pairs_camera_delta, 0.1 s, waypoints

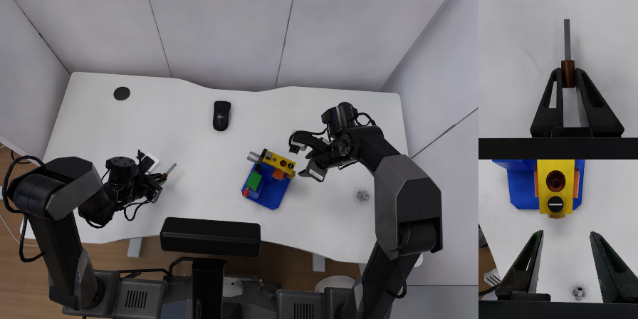R 179 15 843, -34 21 92, 43 -83 35, 49. L -235 56 932, 41 -21 89, 79 57 -23, 14. Camera 947, 1 -38 -93

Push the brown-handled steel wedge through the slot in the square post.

R: position x=+41 y=+9 z=+10 rotation rx=-6.2 ry=+11.6 rz=-3.7 grip=+1 | L: position x=+75 y=-2 z=-35 rotation rx=+0.3 ry=-1.1 rz=-2.4 grip=-14
